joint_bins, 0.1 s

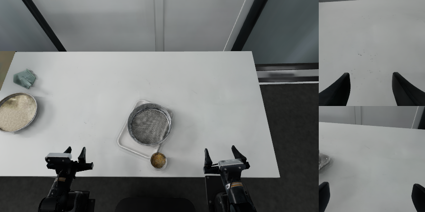R joints 9 7 0 -1 16 3, 182 -270 156, 94 12 -31, 12 -99 -2, 100. L joints 3 14 -2 -6 19 8, 184 296 134, 88 1 -47, -1 -100 -4, 51. Camera 22 -47 926, 41 2 -91, 1 -100 -1

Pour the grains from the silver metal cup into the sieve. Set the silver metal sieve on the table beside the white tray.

141 146 128 127 114 127 255 121 147 122 126 122 128 128
